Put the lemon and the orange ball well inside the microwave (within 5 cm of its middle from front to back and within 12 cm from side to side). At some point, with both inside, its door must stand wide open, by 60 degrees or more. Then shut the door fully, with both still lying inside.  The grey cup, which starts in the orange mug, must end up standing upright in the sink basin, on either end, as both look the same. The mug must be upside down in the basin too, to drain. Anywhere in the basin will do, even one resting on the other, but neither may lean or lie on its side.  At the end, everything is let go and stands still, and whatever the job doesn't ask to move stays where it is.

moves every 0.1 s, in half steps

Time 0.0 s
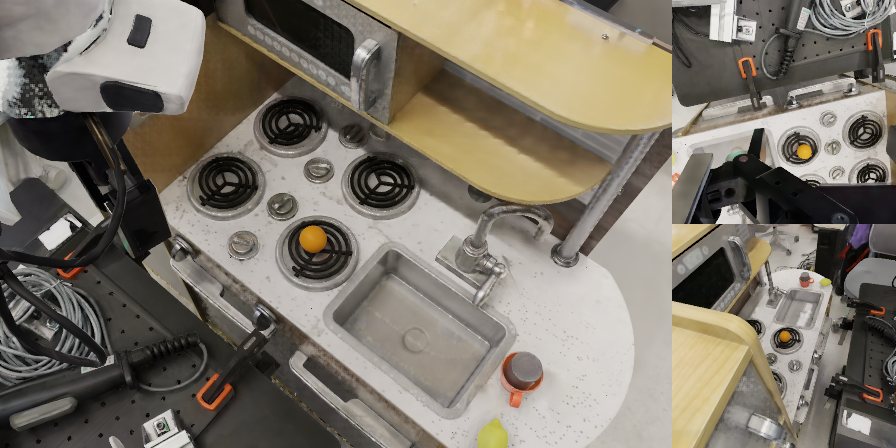C560 R450613320490599503436491576087e364524244

R518510524502498498495
R535520545503496495495
R551528567503494493500
R542524558501494496500
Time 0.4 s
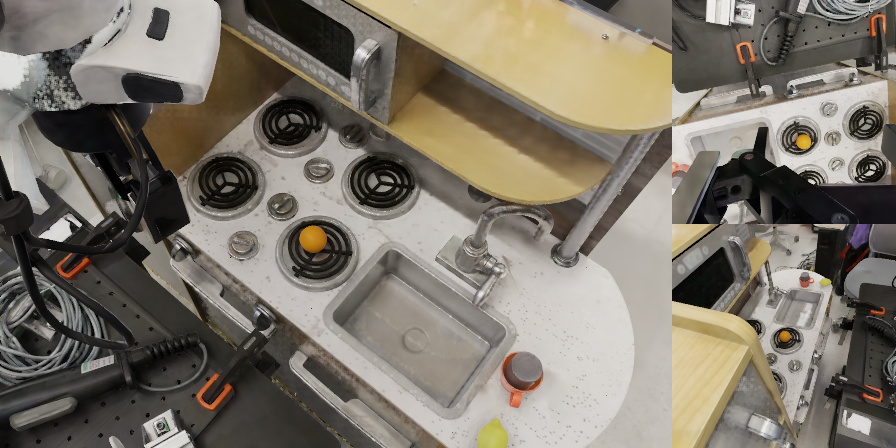C560 R454615325493600504435492576082e367523247

R546524564501494496500
R553524569503494493500
R559524580505494493500
R546518564503494495500
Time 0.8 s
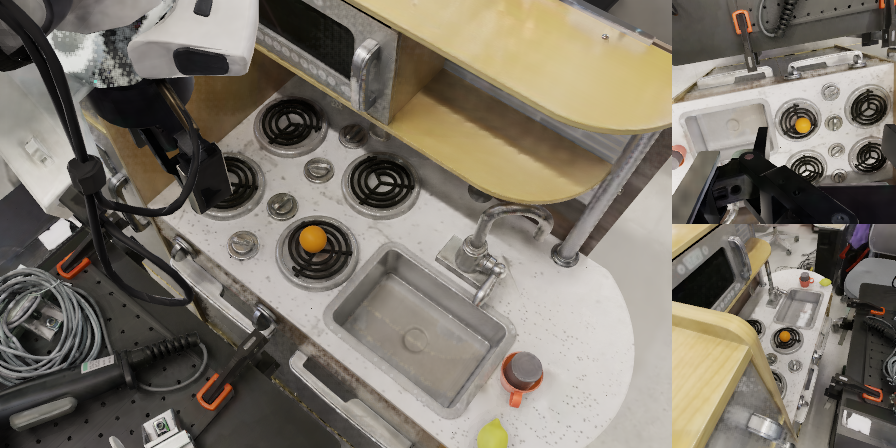C560 R460619333497600505433494574082e375519254

R547522566503494495491
R552524571505494495491
R559526580505492493494
R546520564504494497500
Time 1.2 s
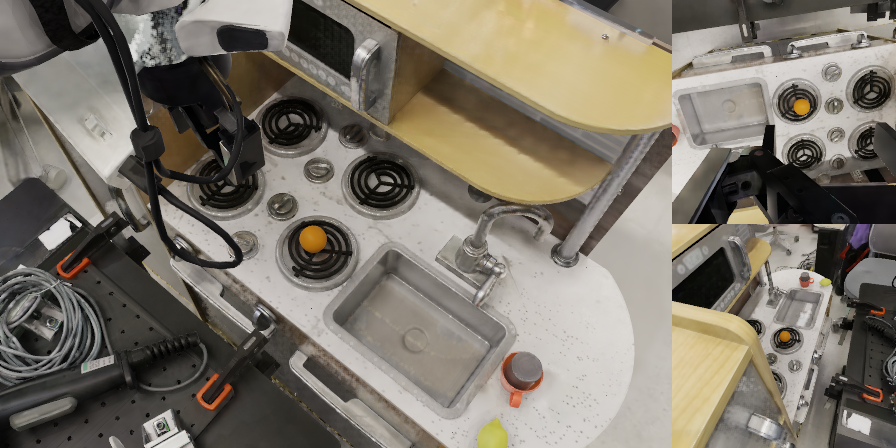C560 R467623342500600507432495573073e382517261

R549522567504492497496
R552524573505492495500
R559526582507492493500
R547522566505492495500
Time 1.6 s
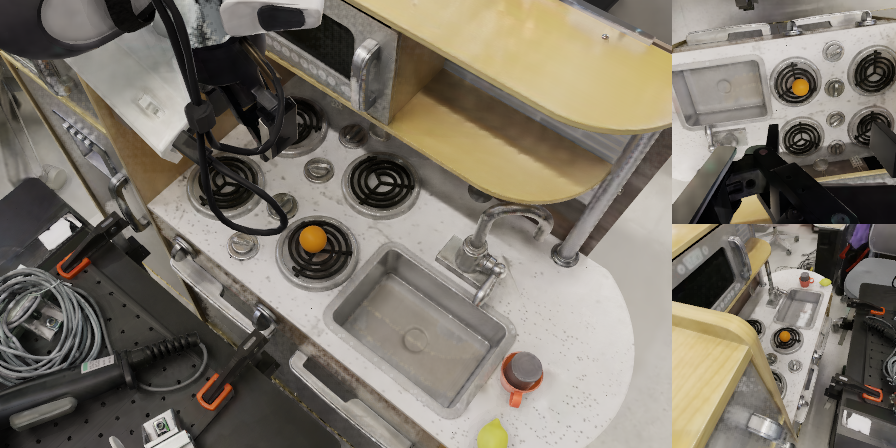C560 R474626350503600509430496571068e389516269

R549526567503492495495
R552526571503492495495
R559528580505492493500
R547522566505492495500
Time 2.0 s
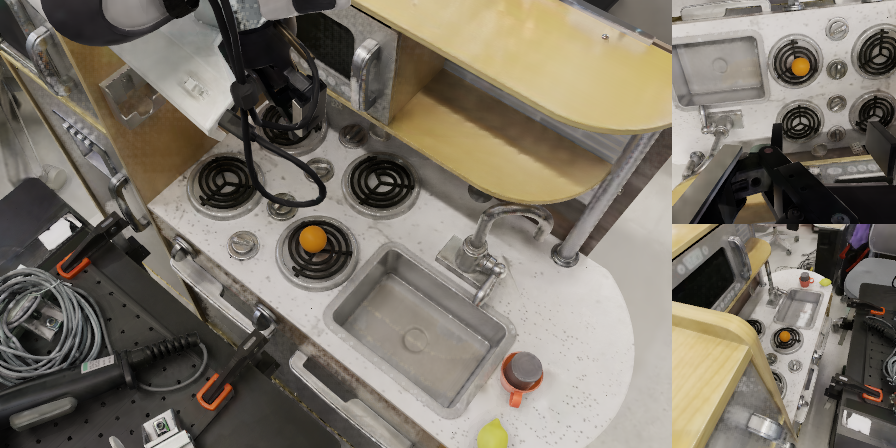C560 R480630359507599510428498569063e396517277

R549526569505492495500
R554526571505492495500
R557526576505492493500
R549524565503492495500
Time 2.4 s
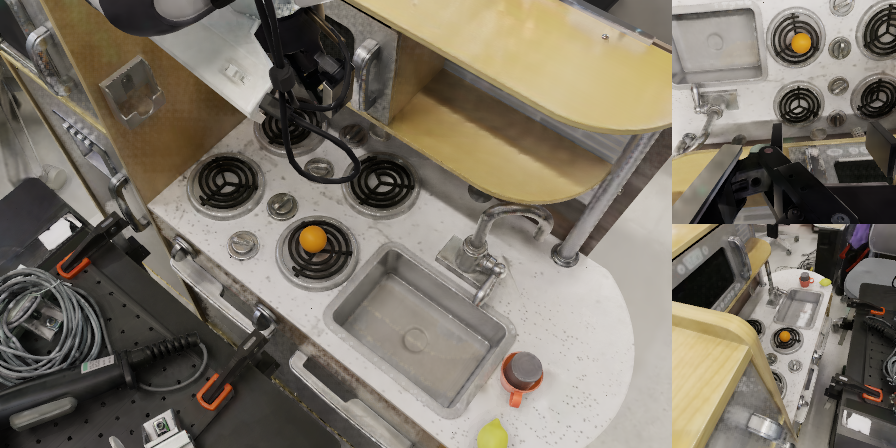C560 R487633367510599512426499567063e402519285

R544524560503492495491
R539520555503494495491
R536516549503494495494
R531512544504494497500
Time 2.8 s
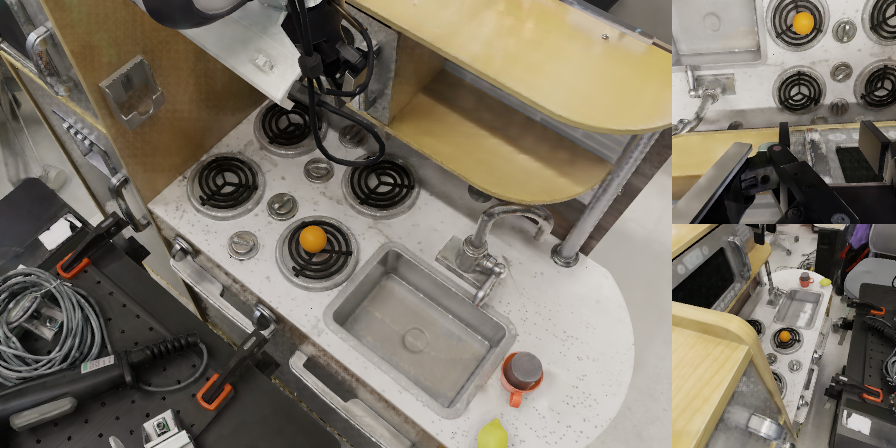C560 R492636374512598513425500566054e407521291

R526510538504494497500
R521508533504494497500
R519508529504496497500
R517508528
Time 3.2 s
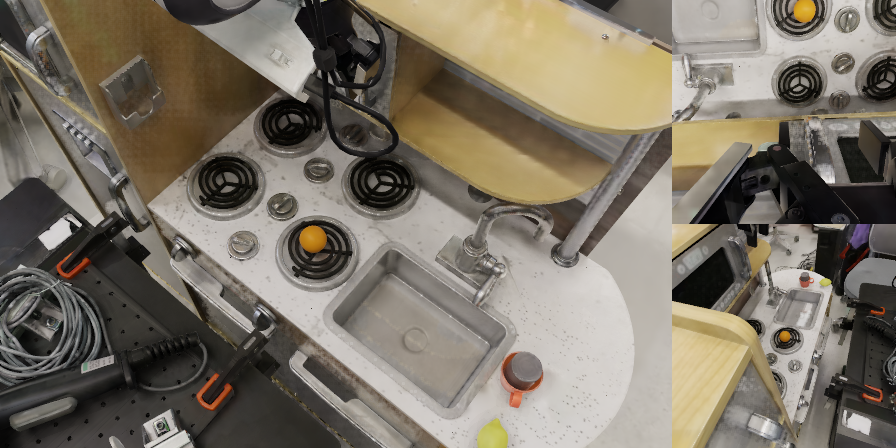C560 R495638377513598514424500565054e410522294

R516506526
R516506526504496497500
R514504522
R509504517
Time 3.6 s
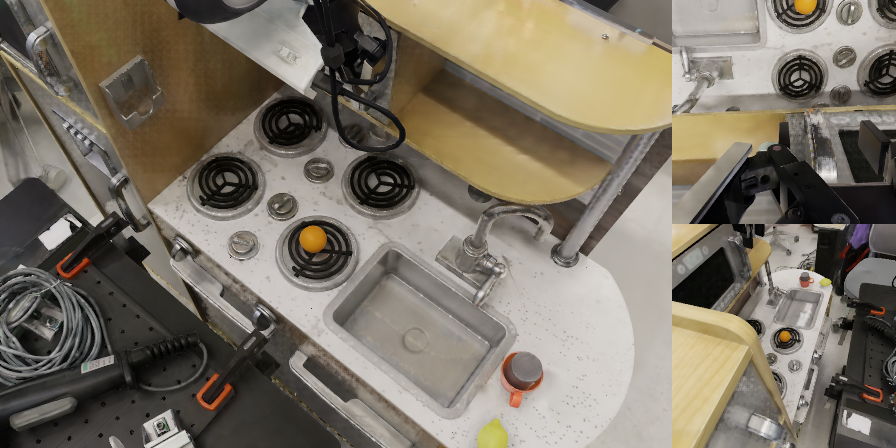C560 R497638379514598515424501565054e411523295

R504502514
R504500512
R504500510
R504500510
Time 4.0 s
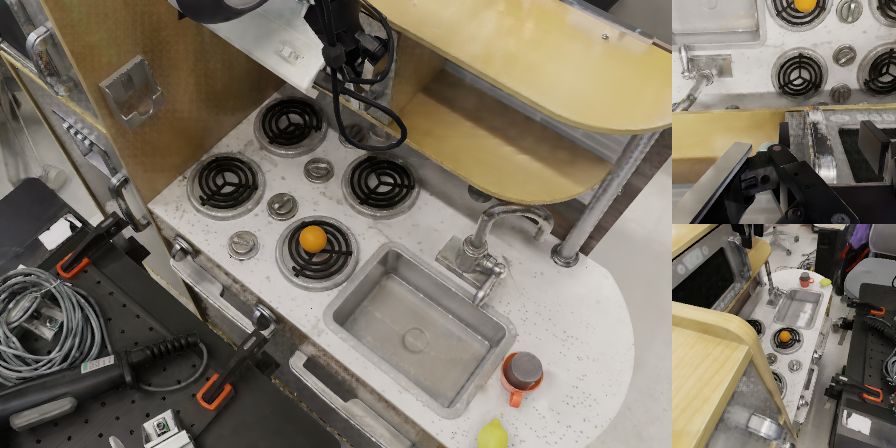C560 R497638380514598515424501565054e411523296

R503500508
R501502506
hold
hold
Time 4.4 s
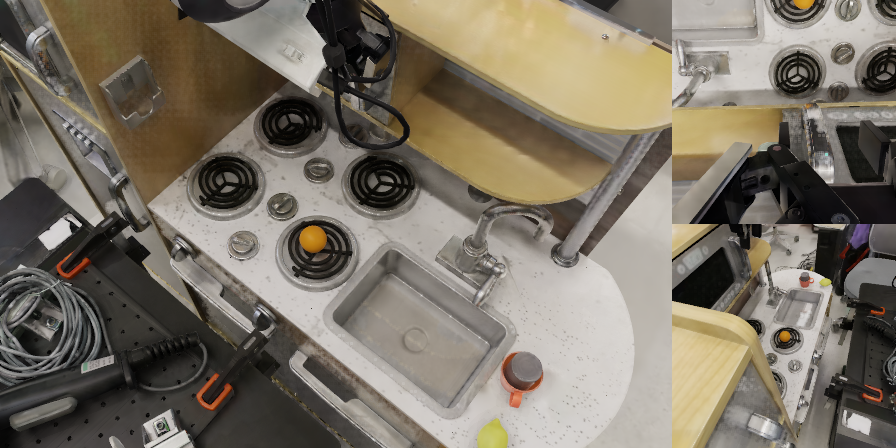C560 R497639381514598516423500564054e412524296

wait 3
R514504514
R527510530
R532514537
R532518537
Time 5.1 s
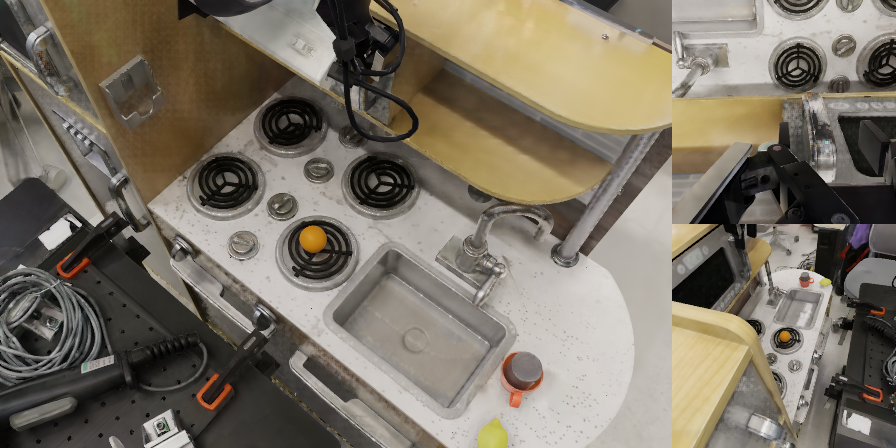C560 R500639384514598517423500564054e414525298

R525516528
R515510518
R507504509498500502460
R503500504498500502460
